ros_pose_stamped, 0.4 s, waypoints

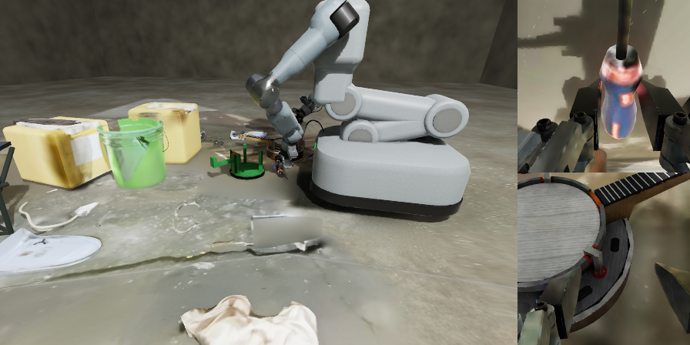R 228 -513 143, 55 53 -65, 70 -71 0, 59. L 227 -94 20, 26 -44 -86, 88 47 2, 26. Camera 43 1275 603, 20 -89 -40, -98 -22 0
right_pose: {position: {x: 0.2285, y: -0.5134, z: 0.1431}, orientation: {x: -0.839, y: -0.345, z: -0.390, w: 0.158}}
right_gripper: {position: 0.0594}
left_pose: {position: {x: 0.2266, y: -0.0940, z: 0.0197}, orientation: {x: 0.498, y: 0.825, z: -0.129, w: 0.233}}
left_gripper: {position: 0.0261}

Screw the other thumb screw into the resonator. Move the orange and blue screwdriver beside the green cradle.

right_pose: {position: {x: 0.2286, y: -0.5134, z: 0.1431}, orientation: {x: -0.839, y: -0.345, z: -0.390, w: 0.158}}
right_gripper: {position: 0.0601}
left_pose: {position: {x: 0.2269, y: -0.0943, z: 0.0200}, orientation: {x: 0.498, y: 0.825, z: -0.129, w: 0.233}}
left_gripper: {position: 0.0443}
